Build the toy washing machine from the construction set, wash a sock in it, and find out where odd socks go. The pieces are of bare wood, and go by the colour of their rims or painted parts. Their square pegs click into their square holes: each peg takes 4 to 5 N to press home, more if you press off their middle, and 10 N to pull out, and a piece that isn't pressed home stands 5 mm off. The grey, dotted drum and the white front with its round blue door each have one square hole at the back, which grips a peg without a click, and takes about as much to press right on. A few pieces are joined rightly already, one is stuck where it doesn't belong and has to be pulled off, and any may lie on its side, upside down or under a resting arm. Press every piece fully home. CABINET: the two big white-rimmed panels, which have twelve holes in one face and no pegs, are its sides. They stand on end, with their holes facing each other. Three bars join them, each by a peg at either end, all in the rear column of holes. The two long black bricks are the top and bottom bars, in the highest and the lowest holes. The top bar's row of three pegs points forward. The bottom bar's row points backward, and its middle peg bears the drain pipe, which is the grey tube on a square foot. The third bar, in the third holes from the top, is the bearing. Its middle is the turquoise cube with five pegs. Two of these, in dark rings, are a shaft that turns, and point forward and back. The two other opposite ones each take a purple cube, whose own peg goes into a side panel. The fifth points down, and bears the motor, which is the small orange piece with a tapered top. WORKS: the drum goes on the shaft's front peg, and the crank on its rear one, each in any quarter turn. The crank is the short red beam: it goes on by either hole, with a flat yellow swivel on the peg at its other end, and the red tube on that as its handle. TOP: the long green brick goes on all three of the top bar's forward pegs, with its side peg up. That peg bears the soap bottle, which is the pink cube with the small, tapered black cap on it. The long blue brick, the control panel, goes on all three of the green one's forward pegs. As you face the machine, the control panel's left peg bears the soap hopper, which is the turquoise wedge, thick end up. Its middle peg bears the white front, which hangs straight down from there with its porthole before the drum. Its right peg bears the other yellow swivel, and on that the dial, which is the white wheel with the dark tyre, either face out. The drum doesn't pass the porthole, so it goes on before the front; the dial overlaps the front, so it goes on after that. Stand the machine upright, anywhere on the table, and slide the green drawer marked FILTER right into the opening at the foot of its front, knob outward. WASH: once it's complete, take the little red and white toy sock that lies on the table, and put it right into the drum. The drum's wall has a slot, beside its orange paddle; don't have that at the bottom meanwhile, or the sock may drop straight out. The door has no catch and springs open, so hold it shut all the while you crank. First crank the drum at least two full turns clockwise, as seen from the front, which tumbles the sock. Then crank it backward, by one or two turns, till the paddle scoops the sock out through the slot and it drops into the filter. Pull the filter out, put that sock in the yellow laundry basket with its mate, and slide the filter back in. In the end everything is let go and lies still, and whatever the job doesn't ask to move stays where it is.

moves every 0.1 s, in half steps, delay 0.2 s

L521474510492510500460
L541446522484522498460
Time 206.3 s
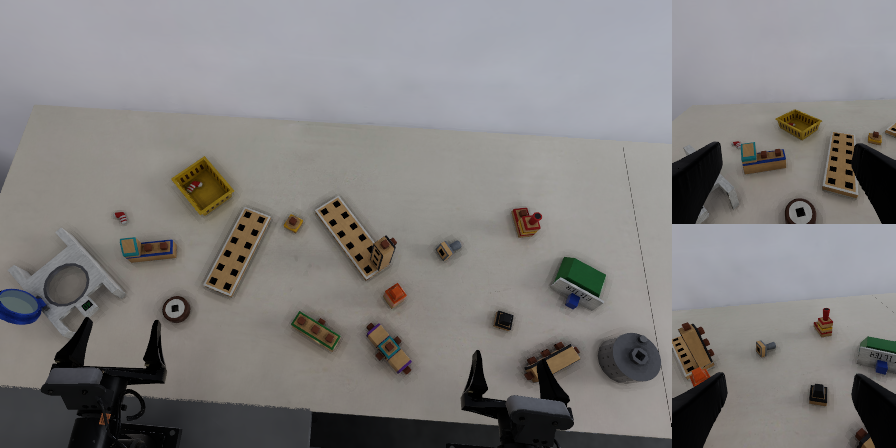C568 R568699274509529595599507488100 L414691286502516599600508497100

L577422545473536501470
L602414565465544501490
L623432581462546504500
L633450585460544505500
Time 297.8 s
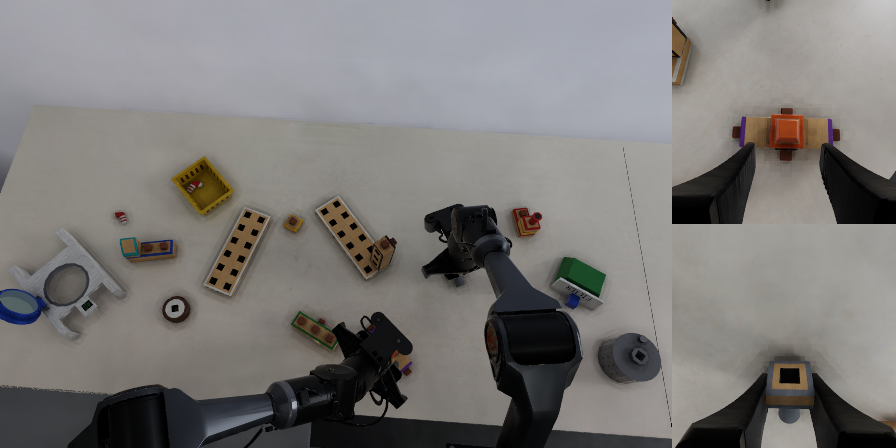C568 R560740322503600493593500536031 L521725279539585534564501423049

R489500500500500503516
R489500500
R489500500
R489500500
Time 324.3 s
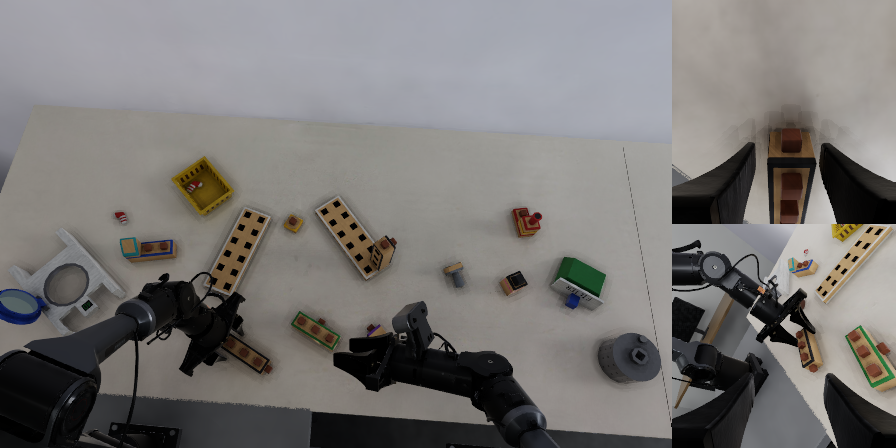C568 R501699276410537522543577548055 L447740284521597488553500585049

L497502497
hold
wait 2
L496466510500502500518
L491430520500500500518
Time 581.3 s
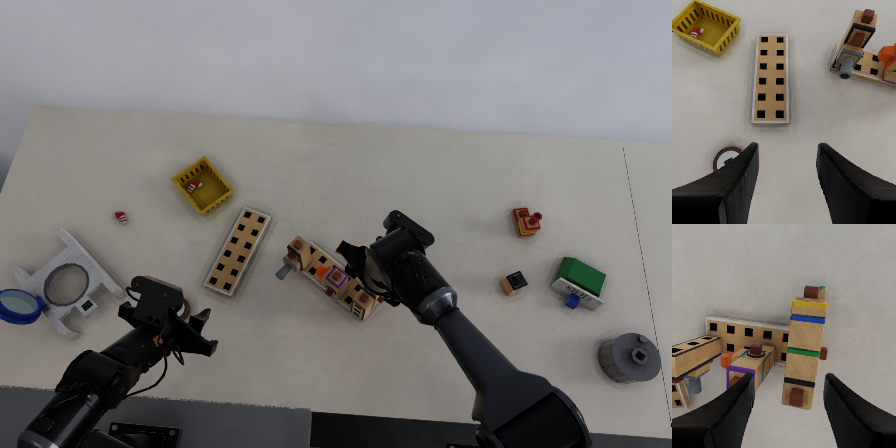C568 R517706311491598519583518447055 L438705295523579557592501462044

R627504605514462492500
R634504595516464490500
R639502588514464489500
R645504577513466487500
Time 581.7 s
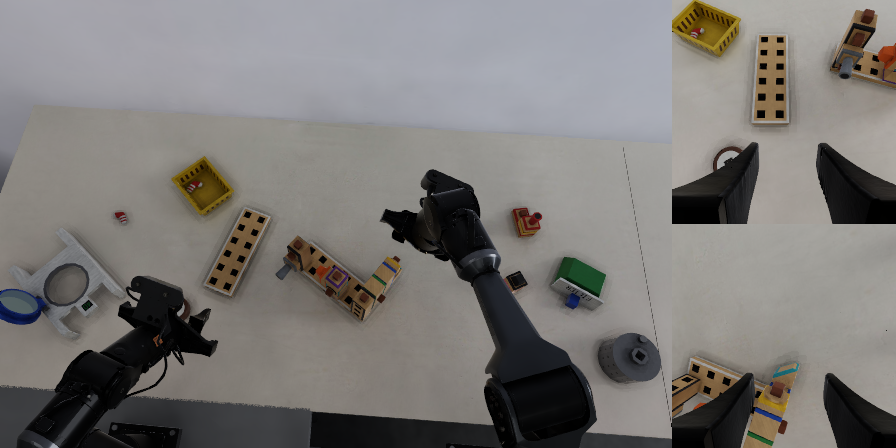C568 R538706329491597523593516466055 L438705295523579557592501462044

R649504570514468486500
R655510556513468485500
R659514546512470483500
R661528531507470485500
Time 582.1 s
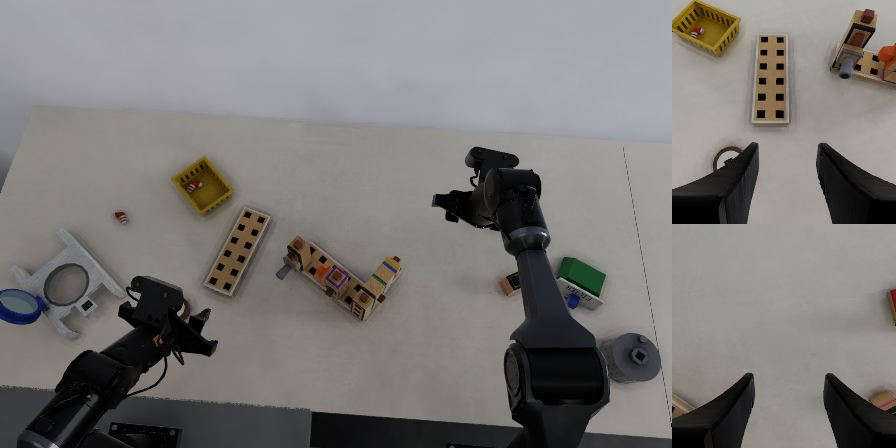C568 R562706341494596528598511485055 L438705295523579557592501462044

R660538518504470485500
R641556496497474489500
R623568481492476491500
R579578490493484496500
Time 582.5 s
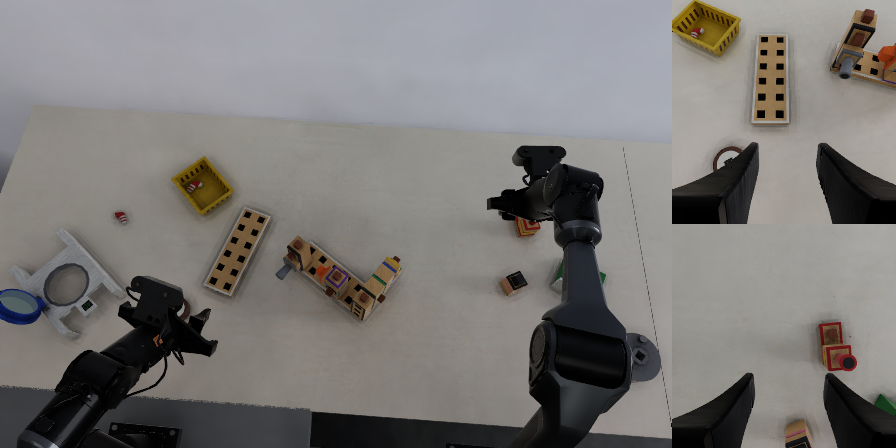C568 R588711344497595530600502502055 L438705295523579557592501462044

R547584505497490500500
R520562512
R506536506
R504516501
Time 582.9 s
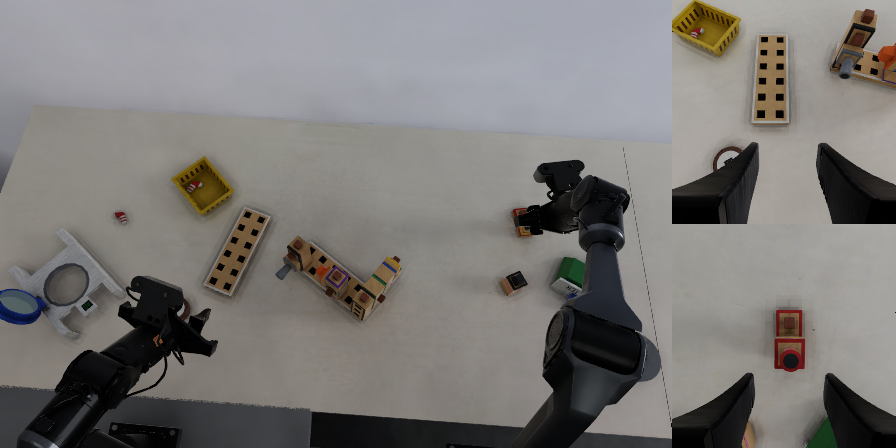C568 R601722343498597526599499512055 L438705295523579557592501462044

R504508501
R503508500
R503508500
R503508500
R504508499
R504508499
R503506500
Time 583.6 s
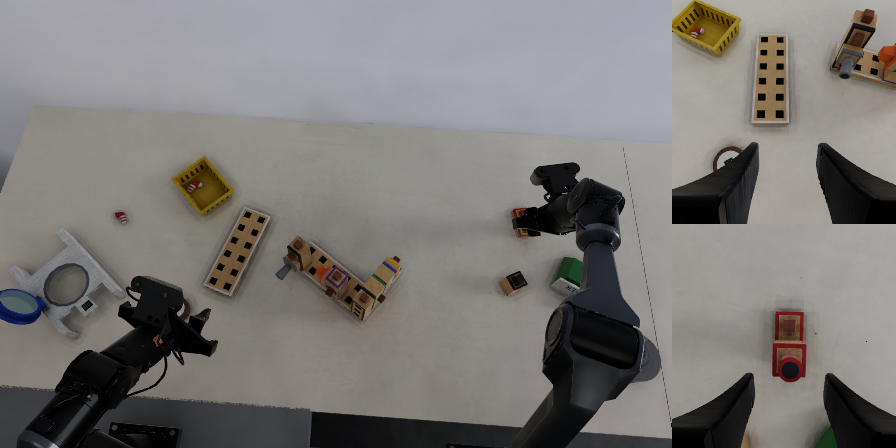C568 R601725343497597526599499513055 L438705295523579557592501462044

R501506499
R501506499
R501506499
R501506499
R501506499
R501506499
R503506500
R503504500
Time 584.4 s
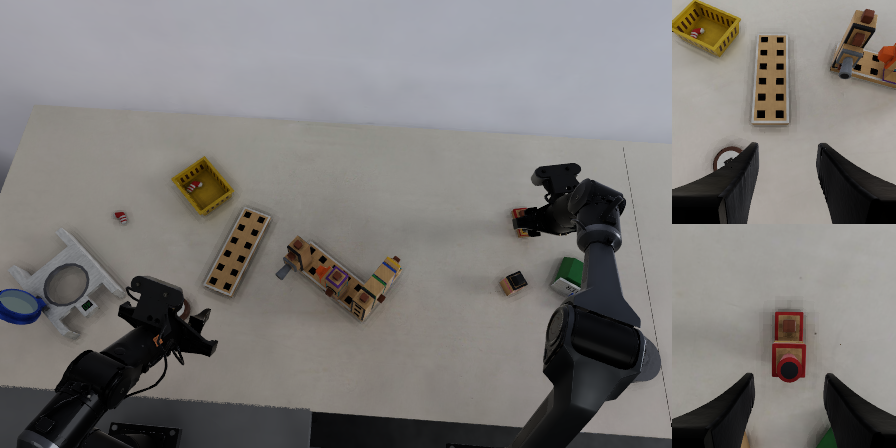C568 R601725343497596526599500513055 L438705295523579557592501462044

hold
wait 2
R496520507
R493532510
R490538513500498500500
